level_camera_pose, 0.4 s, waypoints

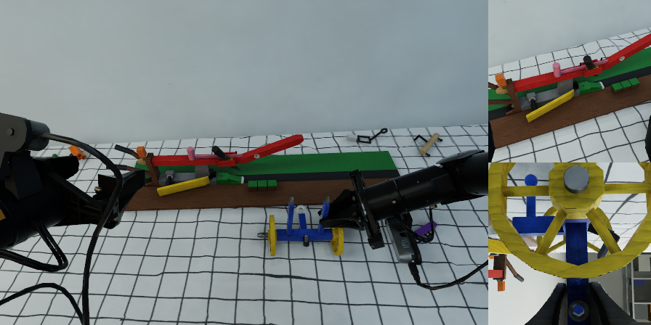R 120 457 320, -87 50 3, -2 3 -100, 12. L -183 258 257, 30 45 84, 94 0 -33, 86. Camera 550, -4 70 72, 100 5 0
R530614330413550503498503400012 L454565314530545584594500467086

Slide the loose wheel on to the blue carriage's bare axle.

R530616330414550503498503400000 L454565314530545584594500467087
